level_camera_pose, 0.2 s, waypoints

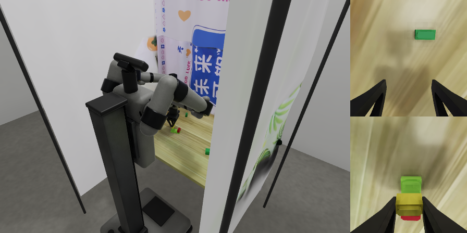R -18 854 1152, -5 100 -4, 33 5 94, 30. L 36 828 1374, 17 98 -2, -18 1 -98, 55. Camera 912, 0 56 83, 100 0 0
R496713538495600496533505594030 L509707594517598498482501402055

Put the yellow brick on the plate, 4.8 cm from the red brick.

R495714538496600496532505595025 L509707594517598498482501402056
